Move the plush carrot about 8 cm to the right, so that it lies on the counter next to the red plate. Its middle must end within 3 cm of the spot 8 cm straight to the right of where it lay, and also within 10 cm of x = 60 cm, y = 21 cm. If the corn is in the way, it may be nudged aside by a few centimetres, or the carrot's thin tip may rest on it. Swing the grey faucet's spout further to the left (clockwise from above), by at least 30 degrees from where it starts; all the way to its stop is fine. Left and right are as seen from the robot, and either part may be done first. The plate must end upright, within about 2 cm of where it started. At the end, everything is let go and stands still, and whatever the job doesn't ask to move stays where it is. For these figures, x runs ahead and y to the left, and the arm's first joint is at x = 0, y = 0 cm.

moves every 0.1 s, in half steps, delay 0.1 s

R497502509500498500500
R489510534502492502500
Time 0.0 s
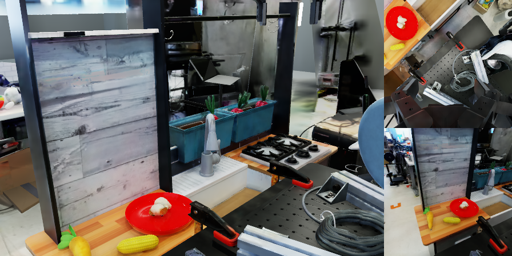C519 R544506406503600497600498505085

R477524570503484506500
R463544615505476509500
R452566659508466513500
R444590697512458514500
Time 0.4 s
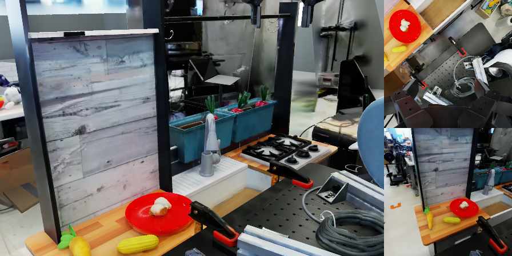C519 R541509415500600499599500512085

R442614726517450516500
R455594681514460512500
R459612691516456512500
R464630696518452511500
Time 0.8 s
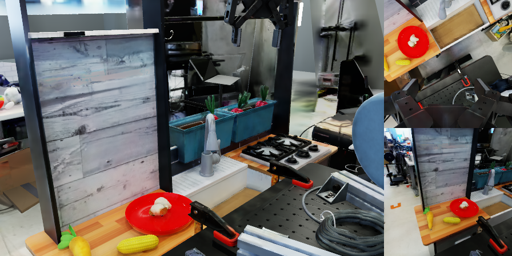C519 R535519437495600504596504529085

R468656711520446511500
R475630666515456508500
R483642663517456507500
R489648653519456505500
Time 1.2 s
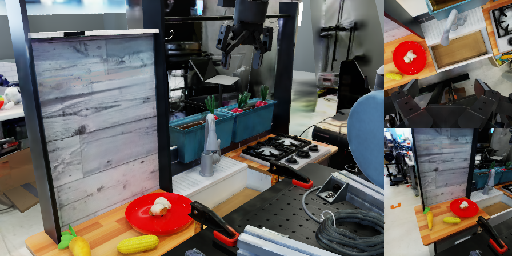C519 R531535460489599510588505548085

R493656649521454505500
R497654636521456505500
R501638611519462503500
R502606581512472502500
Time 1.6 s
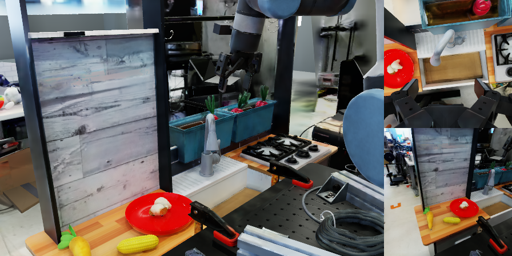C519 R530552478484598516578502563085

R504572550509482503500
R502544528504490501500
R502524514
R501514506
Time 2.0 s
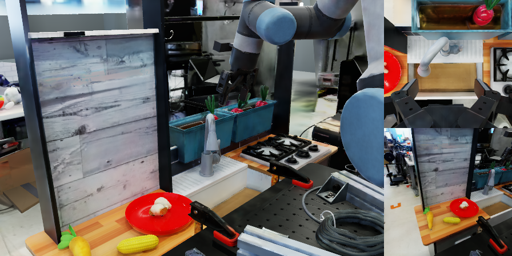C519 R530562486482597518571500570085

R500508502
R500506500
R500504500
hold
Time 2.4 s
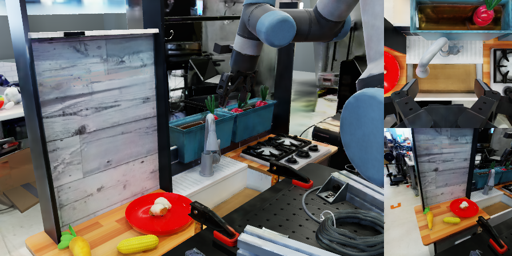C519 R530563486482597519571500571085

hold
hold
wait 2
R498508500500500500460
R494514499500500500460
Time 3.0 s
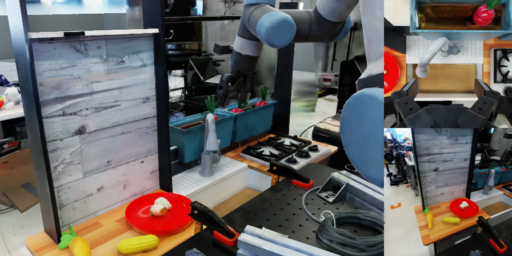C519 R530564487482597518571500571085

R490524500500500500460
R486532500
R484538499500500500460
R484542499500500500460
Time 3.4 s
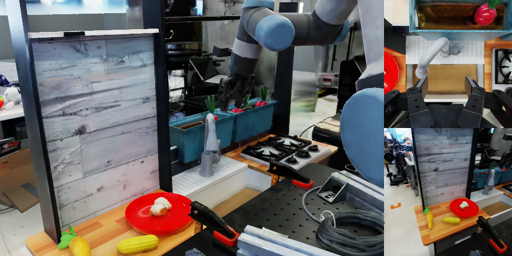C519 R529566487481597518571500571045

R481544497500500500460
R481544497500500500460
R479544495500500500466
R477542494500500500480
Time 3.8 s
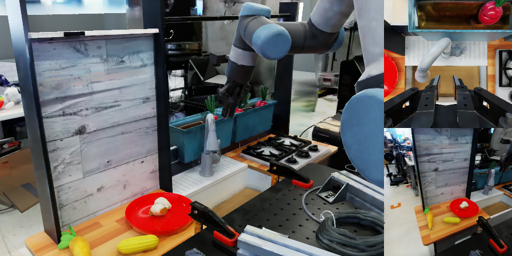C519 R527571487481596519571500571007

R472538492500500498493
R468534489500498498495
R464528487
R461522486
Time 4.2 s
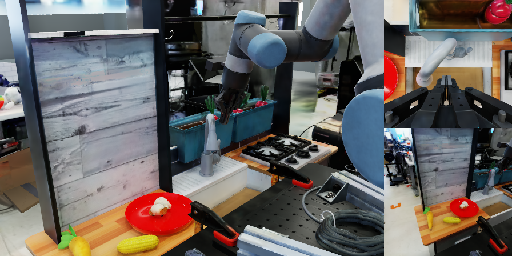C519 R524575486482597518571500571001

R457516486
R457510486
R456506489
R454504489
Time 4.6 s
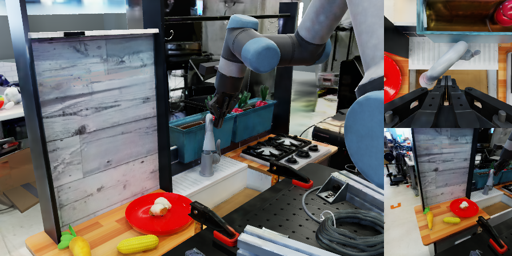C519 R520577485482597518570500571001

R452502493
R453502495
R453502499
R456502503
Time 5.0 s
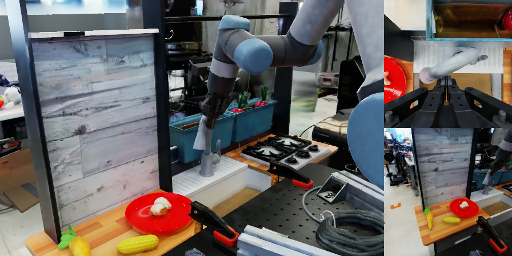C519 R514578484482597518570500571001

R462500504
R468500503
R478500501
R486502500
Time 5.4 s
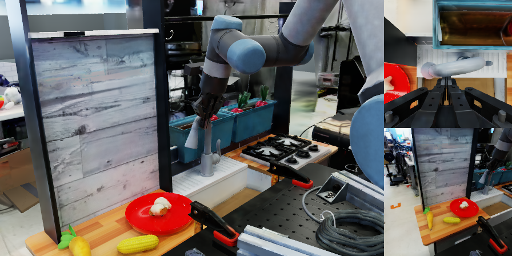C519 R510578485482597518570500571001

R506488485
R524474470
R539452437498500500540
R549432411500500500540
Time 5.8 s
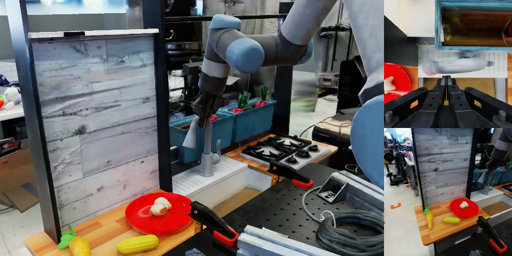C519 R510577483482597518570500571001

R542438419500500500540
R530452435500500500540
R519466454500500500540
R511478468500500500527
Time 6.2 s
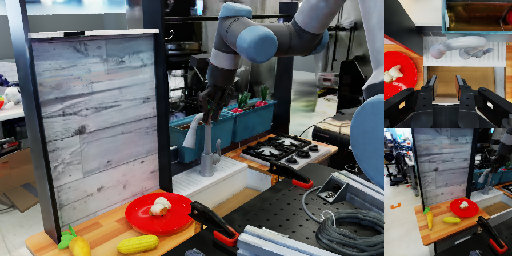C519 R515570474482597518570500571041

R506484477500500500515
R505486481500500500515
R504488485500500500505
R502490488
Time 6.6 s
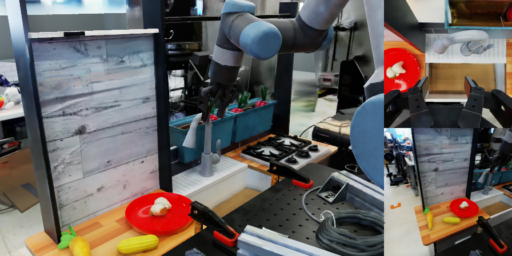C519 R516568471482597518570500571056

R502490488
R502492488
R502492488
R500492488
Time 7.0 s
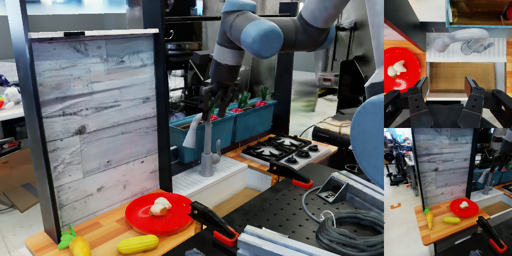C519 R516568470482597518570500571056

R500492490
R500492490
R500492490
R500490490
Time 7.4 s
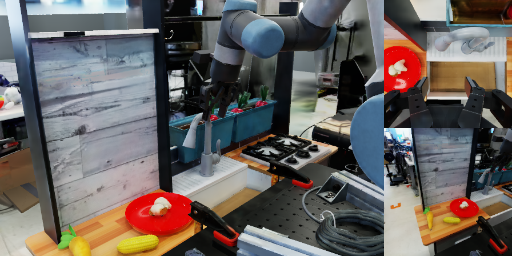C519 R516567470482597518570500571056

R500490488
R500490488
R500492490
R501494492
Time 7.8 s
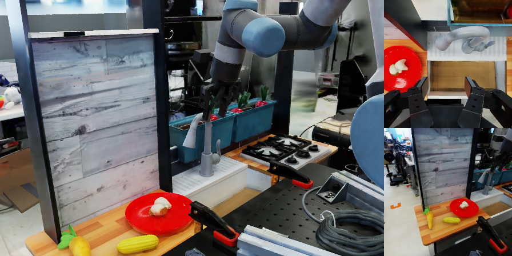C519 R516567469482597518570500571056

R499494494
R499496494
R499496496
R499498496
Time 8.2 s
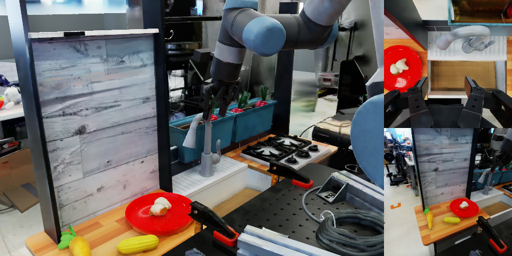C519 R516566468482597518570500571056

hold
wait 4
R491504497
R466514487500502500500
R426530467500504500500
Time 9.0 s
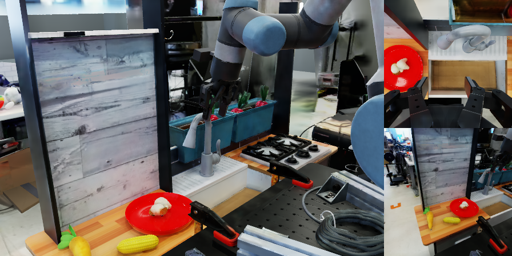C519 R516566467482597518570500571056

R380552442500508498500
R334574410500510498500
R296592376500512498500
R334578394500510498500
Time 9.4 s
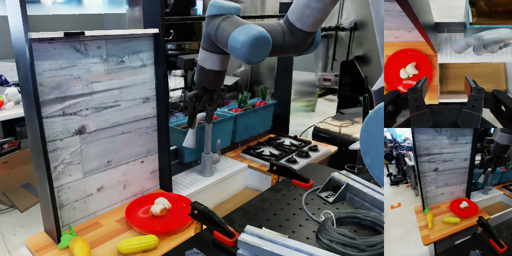C519 R503571461483597518572500569056

R317590367502510498500
R308600336502510500500
R347582364502508500500
R336594331504510501500
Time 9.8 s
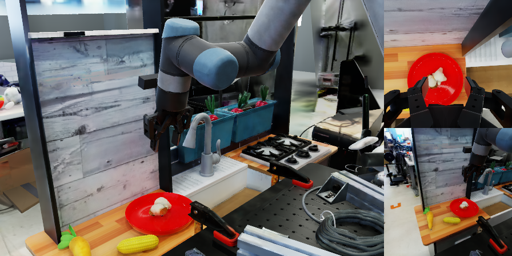C519 R481581445484597519575499566056

R336602303505510503500
R370584338505510503500
R370592316505510505500
R381592306505510505500
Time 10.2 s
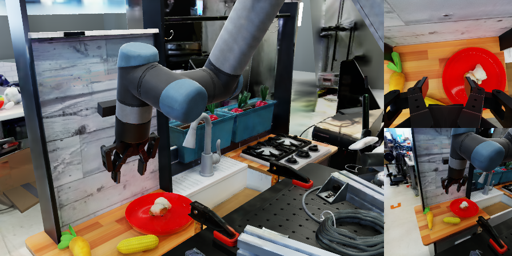C519 R462592425484596522578498563056

R390594301505510507500
R408586312505508505500
R432568351503506506500
R458548399
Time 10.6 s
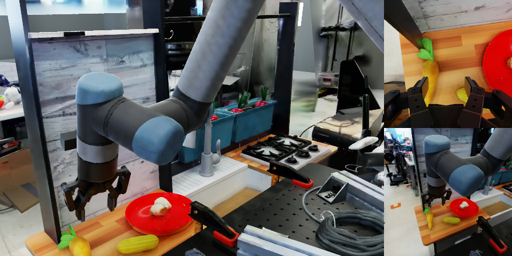C519 R449602402483595524580499560056

R477530441
R487518470
R494512487
R497508494
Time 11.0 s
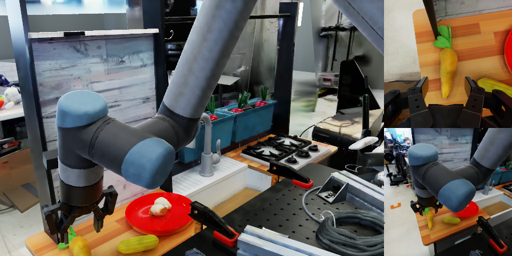C519 R445606393482595525581500559056

R498506498
R500504500
hold
hold
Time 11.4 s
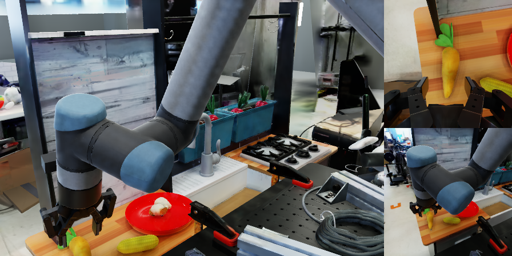C519 R445607392482595525581500559056

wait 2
R496506511502502500500
R491512520502504502500
R488520526505506503500
R485524531505508503500
R483528533507510503500
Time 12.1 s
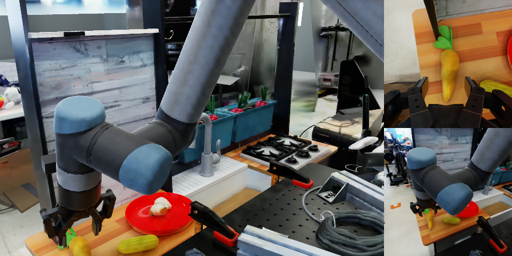C519 R444608393482595526582500558056

R483530533507510503500
R485534531505510503500
R486534528505508503500
R489530522503506504500
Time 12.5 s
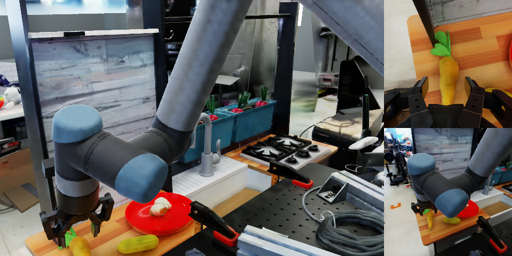C519 R442612397482594529584500555056

R491528518
R492528515
R494526511
R496524511
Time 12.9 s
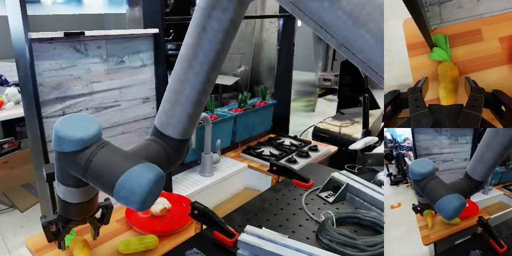C519 R441615399481593530585500553056

R495522509
R497516507500500500460
R499510504500500500460
R498506502500500500460
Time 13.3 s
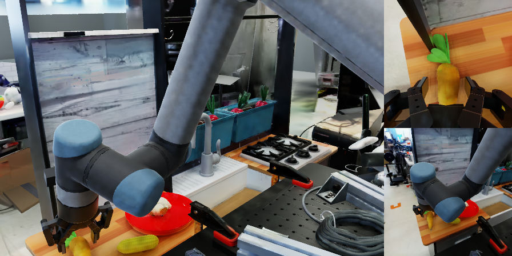C519 R440618401481593531585500553056

hold
R500502500500500500460
R500502500500500500472
R500500500500500500475
